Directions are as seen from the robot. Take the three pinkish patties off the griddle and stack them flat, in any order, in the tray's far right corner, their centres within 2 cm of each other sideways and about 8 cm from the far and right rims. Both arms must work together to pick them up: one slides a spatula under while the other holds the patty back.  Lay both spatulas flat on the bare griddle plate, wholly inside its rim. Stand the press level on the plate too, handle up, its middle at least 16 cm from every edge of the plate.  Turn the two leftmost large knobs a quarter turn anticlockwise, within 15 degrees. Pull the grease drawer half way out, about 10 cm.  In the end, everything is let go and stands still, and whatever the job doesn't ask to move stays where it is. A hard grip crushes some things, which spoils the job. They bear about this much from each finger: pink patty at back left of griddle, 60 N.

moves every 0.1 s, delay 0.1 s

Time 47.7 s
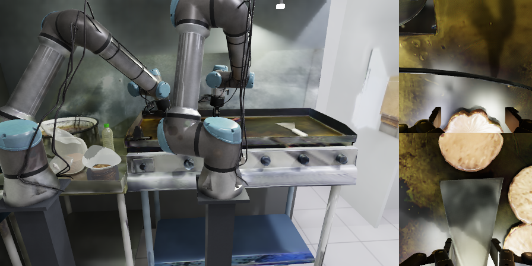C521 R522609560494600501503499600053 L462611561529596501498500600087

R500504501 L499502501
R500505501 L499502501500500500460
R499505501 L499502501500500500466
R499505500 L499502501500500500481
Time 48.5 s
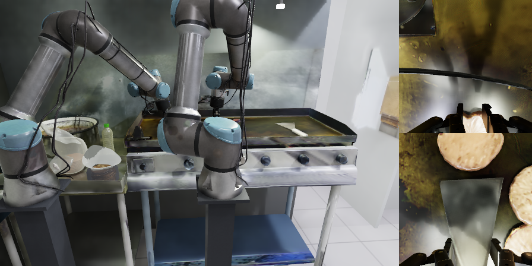C521 R522610560494600501503499600053 L462612561529596500498500600029

R500505500 L500502500
R500505501 L500502500
R500505501 L500502500
R500505501 L500502500
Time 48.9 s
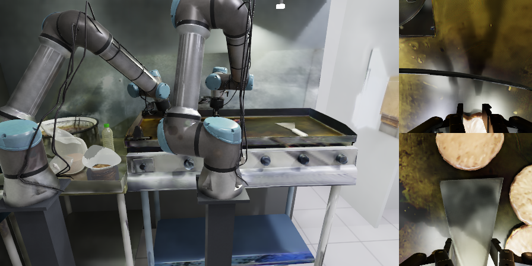C521 R522611560494600501504499600053 L462612561529596500498500600029

R500505500
R500503500 L500502500
R500503500 L500502500
L500503500
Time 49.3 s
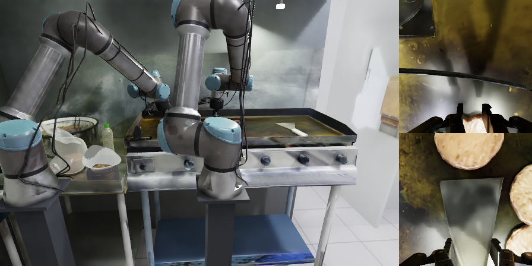C521 R522612561494600501504499600053 L462613561529596500498500600029

L500503500
L500503500
L500503500
L500503500
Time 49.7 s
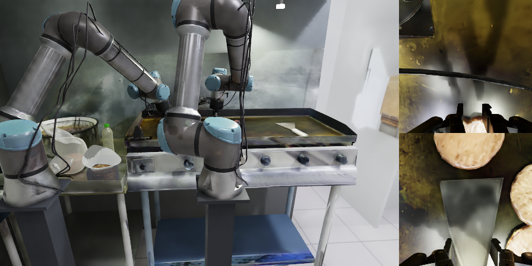C521 R521613561494600501504499600053 L462614561529596500498500600029

L501503500
L501503500
L501502500
L501503500
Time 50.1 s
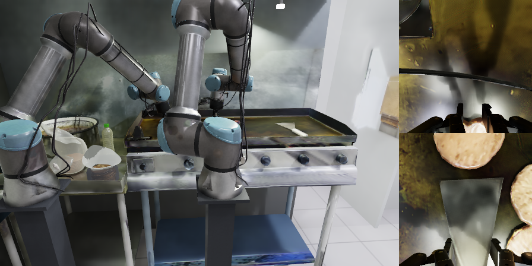C521 R522613561494600501504499600053 L462615561529596500498500600029

L501503500
L500503500
L500503499
L500502499
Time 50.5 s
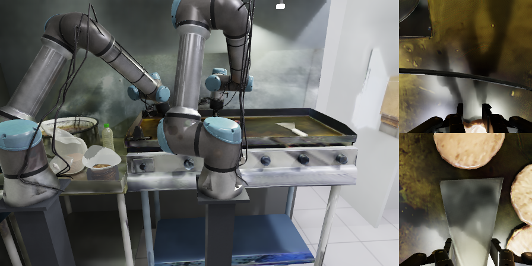C521 R522613561494600501504499600053 L462616561529596500498500600029

L500503500
L501503500
L501503500
L501503500
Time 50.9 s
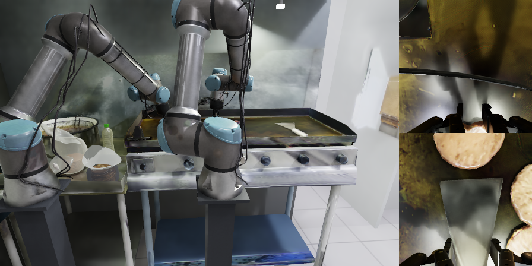C521 R522613561494600501504499600053 L462617561529596500498500600029

L500503500
L500504499
L500500500
hold
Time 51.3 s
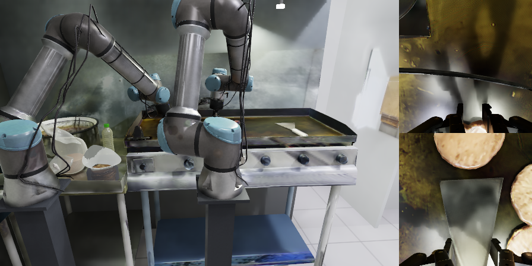C521 R522613561494600501504499600053 L462617562530595501498500600029

L500499500
L499498499
L499497499
L499496499
L500496500
L500496500
R498504500 L501495500
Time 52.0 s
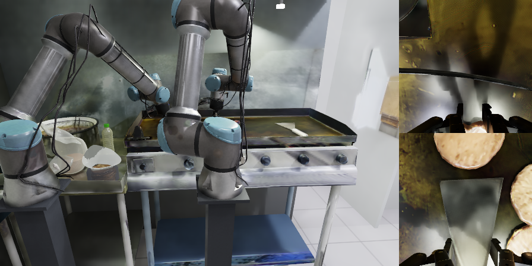C521 R522613561494600501504499600053 L462617561529596500498500600029

R497508500 L501494501
R491508500 L501494501
R485508499 L501495501
R481505499 L501496501
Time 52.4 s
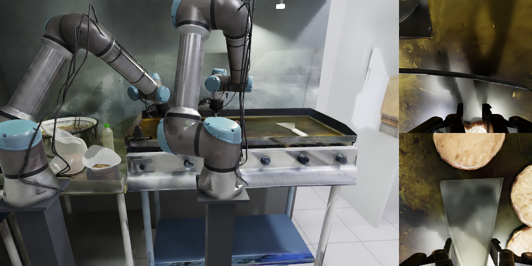C521 R521614561495600501504499600053 L462616561529596500498500600029

R477504499 L501497500
R476503499 L501497500
R475502499 L501498500
R476502499
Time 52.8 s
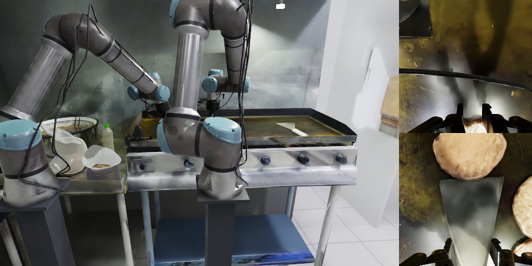C521 R515614561495600501504499600053 L462615561529596500498500600029

R476502499
R476502499
R475501499
R475501499
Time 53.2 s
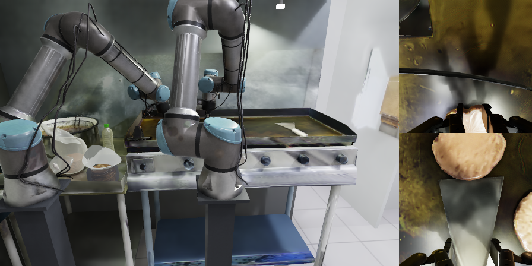C521 R510614561495600501504499600053 L462615561529596501498500600029

R475501499
R475501499
R476501499
R476501500
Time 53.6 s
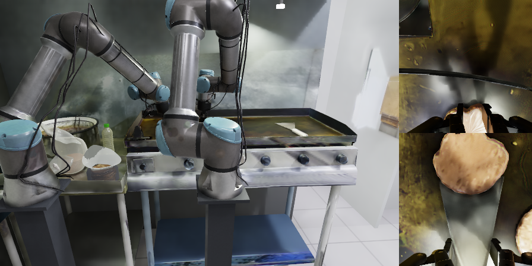C521 R503614560494600501504499600053 L462615561529596501498500600029

R476501500
R475501500
R475501500
R475501500
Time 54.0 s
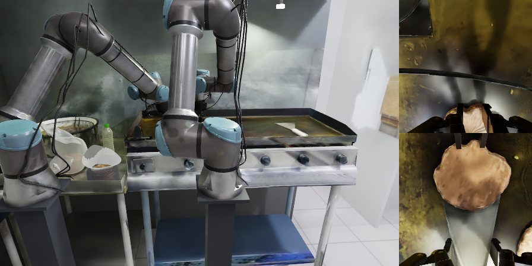C521 R498614560494600501504499600053 L462615561529596501498500600029

R475501500
R476501500
R482501501
R487501501
